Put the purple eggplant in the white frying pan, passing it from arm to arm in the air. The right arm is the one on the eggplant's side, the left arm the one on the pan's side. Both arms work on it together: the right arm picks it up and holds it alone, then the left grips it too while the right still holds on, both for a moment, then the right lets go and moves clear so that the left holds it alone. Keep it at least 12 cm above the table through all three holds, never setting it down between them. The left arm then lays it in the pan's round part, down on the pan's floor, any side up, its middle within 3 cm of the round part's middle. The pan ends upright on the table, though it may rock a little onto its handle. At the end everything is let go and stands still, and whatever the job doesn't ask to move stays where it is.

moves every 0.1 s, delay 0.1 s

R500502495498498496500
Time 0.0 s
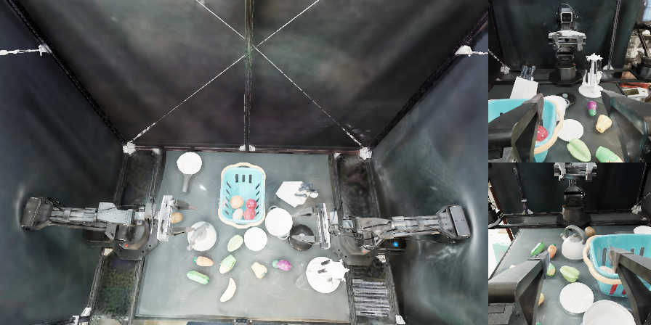C566 R537745301400505501501500600063 L456737307600498497497495400063

R500504490497497492500
R499503483495494487500
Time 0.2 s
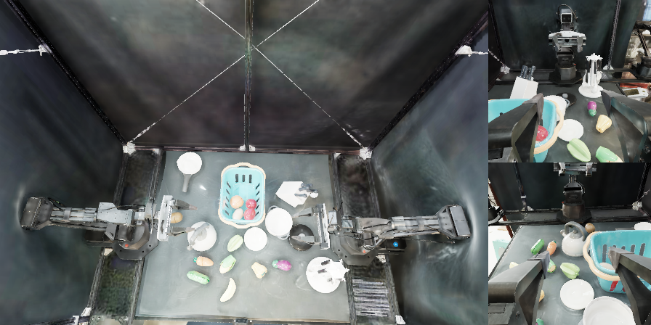C566 R537748301401512500501501600063 L456737307600498497497495400063

R498501477494493484500
R499502476493493482500
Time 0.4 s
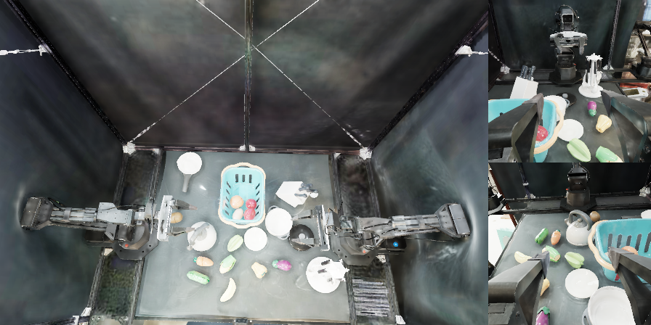C566 R537750296403525495496506600063 L456737307600498497497495400063

R499504477494494481500
R499506478495495480500
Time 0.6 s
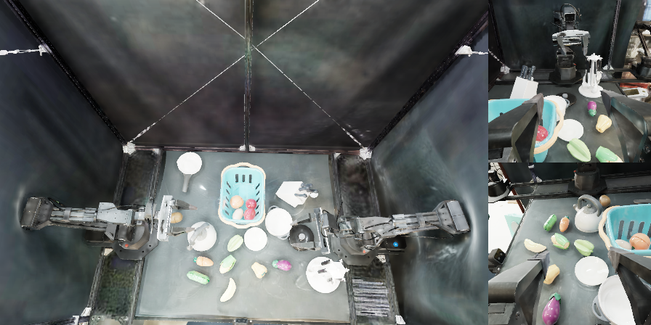C566 R537751293406534491494510599063 L456737307600498497497495400063

R499507479496495480500
R499509480496496480500
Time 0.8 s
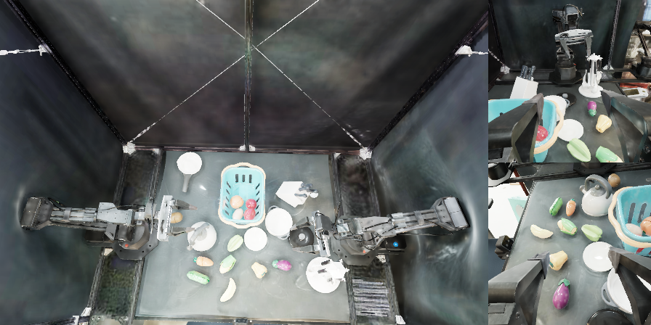C566 R537754290412546488493513599063 L456737307600498497497495400063

R499510481496497480500
R499511481497498480500
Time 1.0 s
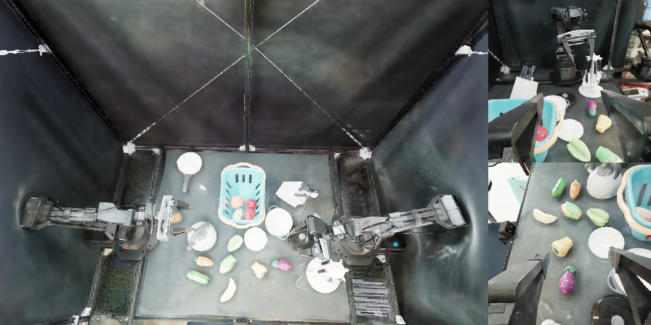C566 R537757287419557485494516599063 L456737307600498497497495400063

R499512482498499480500
R499513484499500480500
